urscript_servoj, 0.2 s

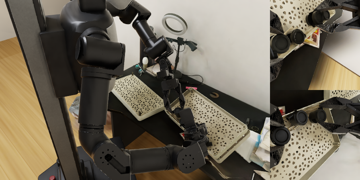R joints 15 -36 -8 -95 4 -21 57, 403 -253 108, 49 71 -50, 86 -28 43, 38. L joints 101 152 67 -98 26 10 -20, 378 -116 95, 0 -69 -73, -81 43 -41, 49. Camera -92 -861 886, 25 75 -61, 95 -32 0
servoj([0.2611, -0.6304, -0.1396, -1.6651, 0.0687, -0.3599, 0.9884]) # right
rq_move(149) # right
servoj([1.7573, 2.6465, 1.1725, -1.7164, 0.4465, 0.1787, -0.3530]) # left
rq_move(121) # left

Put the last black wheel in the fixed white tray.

servoj([0.2212, -0.6235, -0.1097, -1.6009, 0.0825, -0.3910, 0.9832]) # right
rq_move(255) # right
servoj([1.7799, 2.6661, 1.1680, -1.6554, 0.4325, 0.1435, -0.3597]) # left
rq_move(236) # left
